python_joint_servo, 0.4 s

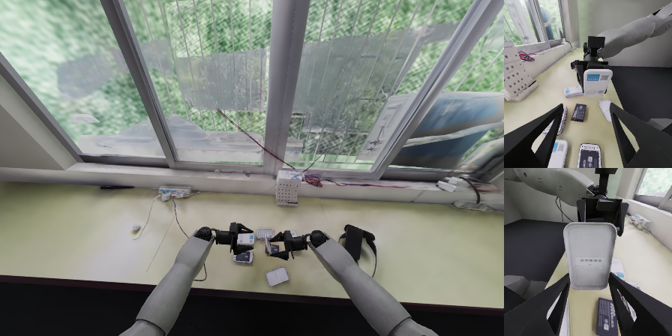R joints -11 -25 30 75 -11 13 68, 490 -28 146, -4 96 -28, 100 5 4, 59. L joints 9 23 -21 -74 15 -13 76, 511 68 182, 0 -99 -16, -100 0 -2, 74. Torso joints -131. Base. Camera 156 59 905, 77 1 -64, 0 -100 0
right.servo_j([-0.183, -0.433, 0.529, 1.310, -0.188, 0.231, 1.183])
right.gripper.move(0.059)
left.servo_j([0.156, 0.394, -0.359, -1.291, 0.267, -0.230, 1.319])
left.gripper.move(0.074)
torso.move(-0.131)
base.move(0.000, 0.000, 0.000)

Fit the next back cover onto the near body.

right.servo_j([-0.182, -0.360, 0.495, 1.217, -0.312, 0.316, 1.236])
right.gripper.move(0.049)
left.servo_j([0.137, 0.329, -0.340, -1.236, 0.363, -0.297, 1.369])
